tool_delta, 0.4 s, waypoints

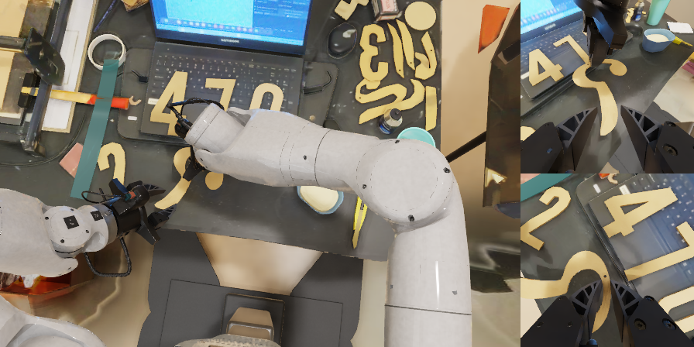R -118 928 254, -24 96 17, 58 0 81, 13. L -198 913 155, 51 77 40, 62 0 -78, 47. Camera 998, 0 97 23, 100 0 0

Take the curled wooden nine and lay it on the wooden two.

R505498485500500500487 L500500500500500500501
